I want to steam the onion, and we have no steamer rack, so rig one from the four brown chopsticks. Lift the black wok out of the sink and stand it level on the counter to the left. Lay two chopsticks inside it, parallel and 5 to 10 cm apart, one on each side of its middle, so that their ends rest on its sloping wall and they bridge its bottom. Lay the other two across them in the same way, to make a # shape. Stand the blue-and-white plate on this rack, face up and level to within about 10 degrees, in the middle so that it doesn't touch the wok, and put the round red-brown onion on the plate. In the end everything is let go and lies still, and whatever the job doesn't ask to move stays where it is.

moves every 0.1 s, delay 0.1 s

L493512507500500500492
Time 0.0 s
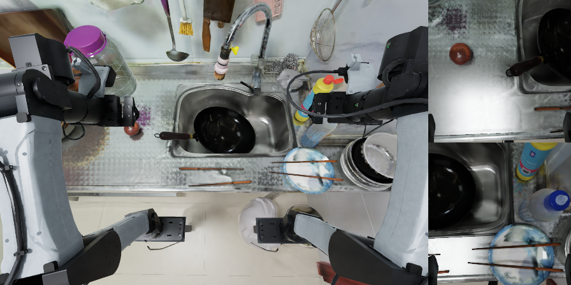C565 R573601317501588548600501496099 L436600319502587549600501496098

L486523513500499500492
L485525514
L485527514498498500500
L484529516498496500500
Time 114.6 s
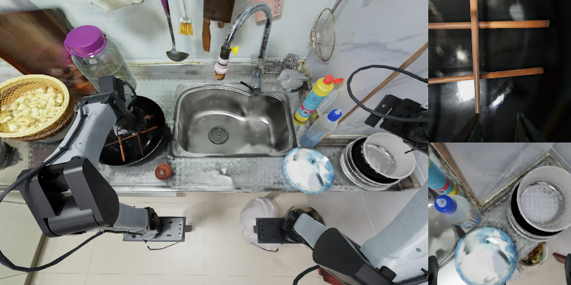C565 R603595301535583545579500438098 L427649337491595530594498535028

L534494488501500491500
L539499485500501490500
L546502480499502488500
L538505481497501490500
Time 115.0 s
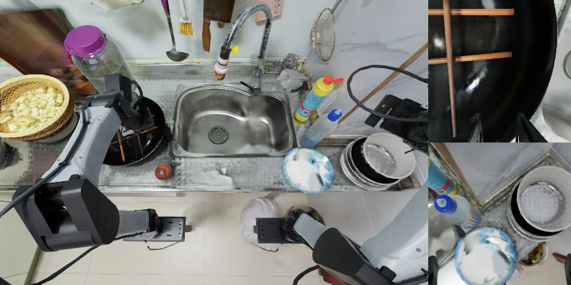C565 R603595301535583545579500438098 L437644334497594533594491534028

L538507481497501490500
L541509480497501489500
L546510477497501488500
L536509481497501490500
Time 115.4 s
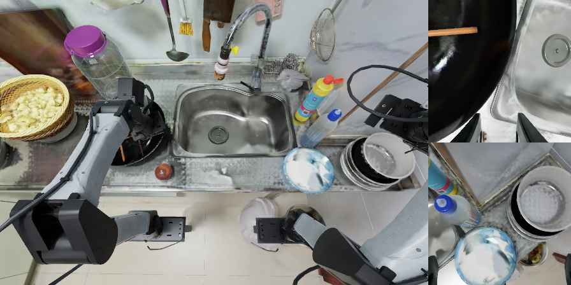C565 R603595301535583545579500438098 L449643330505594534594484531028

L536510481497500490500
L539511481497501490500
L546511479497501488500
L536510483497500490500
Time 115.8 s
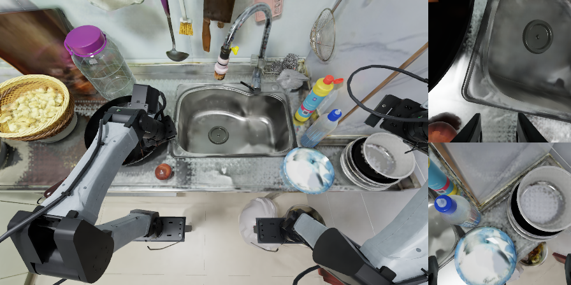C565 R603595301535583545579500438098 L461643325514593534592476529028

L535511482497500490500
L537512481497500490500
L543512478496501489500
L534511481496500491500
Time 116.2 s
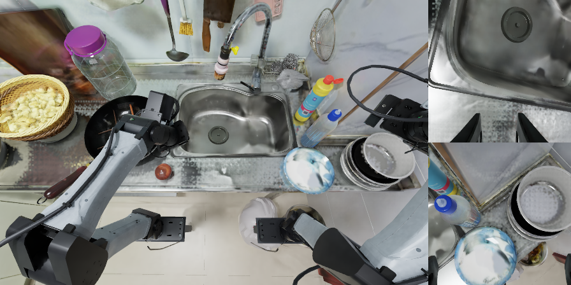C565 R603595301535583545579500438098 L473643321523591534591467527028

L533512481496500491500
L536513480496500491500
L541514477495501490500
L531514480495500492500
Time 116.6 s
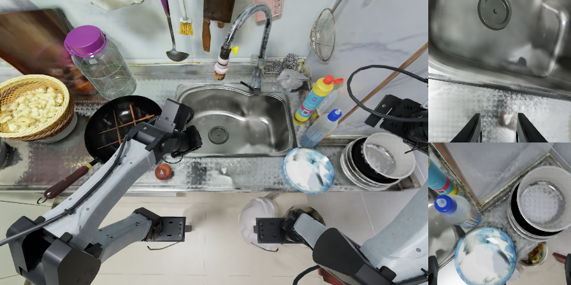C565 R603595301535583545579500438098 L484644316531588534588459525028

L530514479495500492500
L534514479495500492500
L539514477495501491500
L529515480495500494500
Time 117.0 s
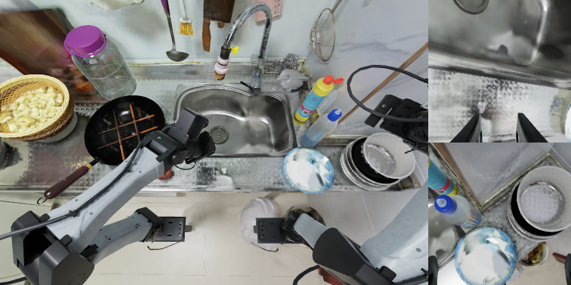C565 R603595301535583545579500438098 L496644312541585534584451523028

L528517480494499494500
L531518479494500494500
L536520477494500494500
L525522481494500497500
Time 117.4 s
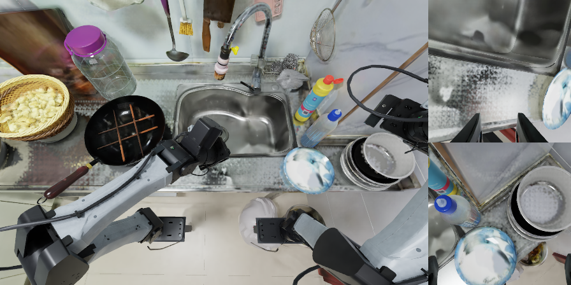C565 R603595301535583545579500438098 L509643306551580533579442521028

L524523482494499497500
L527522482495499496500
L533523479494500496500
L523524482494500499500
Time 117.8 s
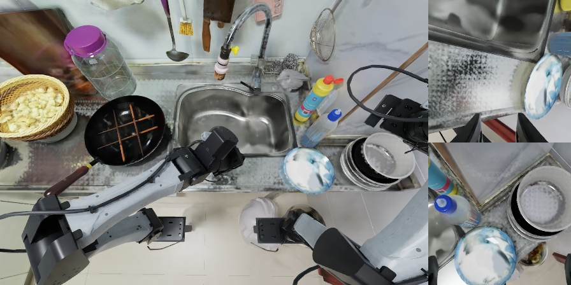C565 R603595301535583545579500438098 L520644301559575531573435520028

L523524484494499499500
L528522484496500497500
L534524481496500496500
L523523484496500498500
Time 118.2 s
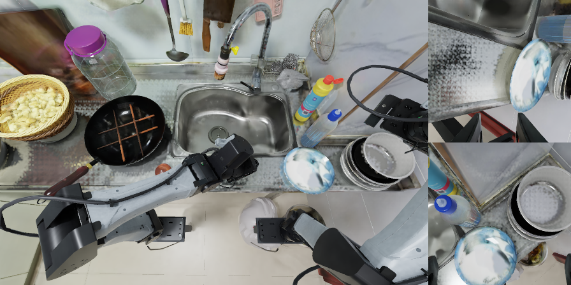C565 R603595301535583545579500438098 L532646297565571528568429520028

L522526486495500499500
L526526487496500499500
L529528485496500499500
L526523488497500499500
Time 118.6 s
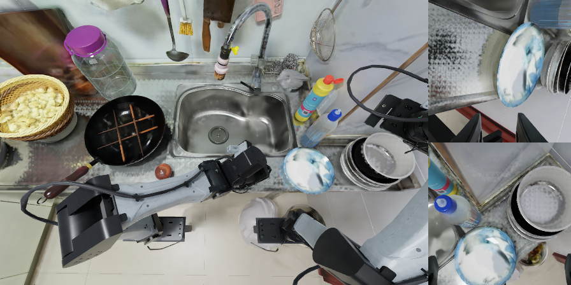C565 R603595301535583545579500438098 L542650292569567526564426520028

L522518494
L519516497
L517516498
L514515498500500500500
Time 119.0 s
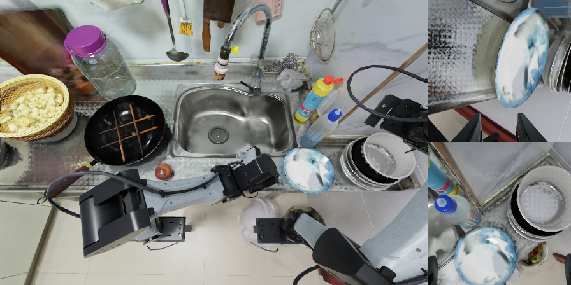C565 R603595301535583545579500438098 L549654290570567525563425522028

L512513499
L509513498
L509514497
L510513497
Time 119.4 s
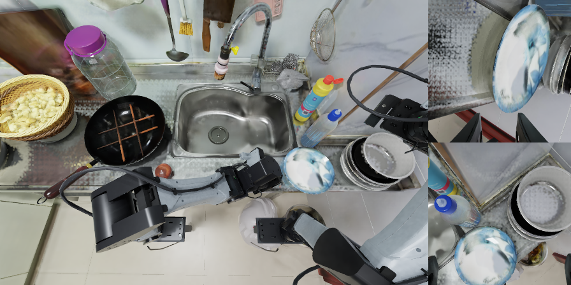C565 R603595301535583545579500438098 L552656290571566525562425522028

L510513497
L507511498
L505509498
L503508498
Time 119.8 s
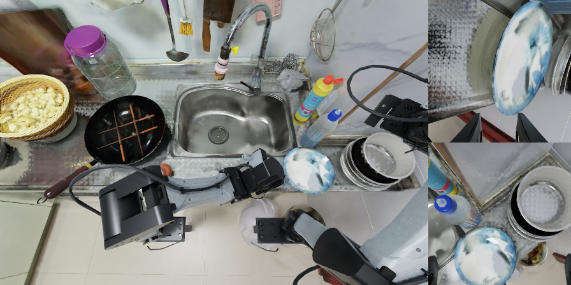C565 R603595301535583545579500438098 L554658290571566525562425522028

L503508498
L503508497
L503509497
L502507498
L501504499
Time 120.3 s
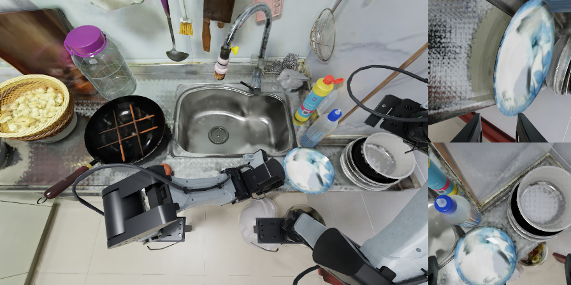C565 R603595301535583545579500438098 L555659290571566525563425522028

hold
hold
hold
L509507502
L519513504
